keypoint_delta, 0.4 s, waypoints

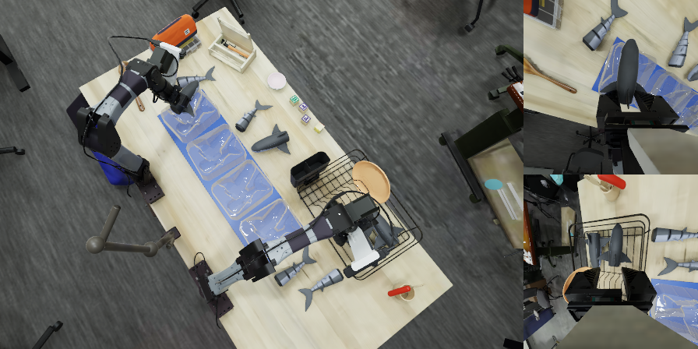R 323 1101 129, 48 87 -12, -79 37 -49, 60. L -320 1121 628, 18 97 14, 88 -9 -47, 47. Camera 1258, 0 96 29, 100 0 0

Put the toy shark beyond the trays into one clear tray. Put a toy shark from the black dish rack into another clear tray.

R514509495497505522475514524 L500493498473500529550493488
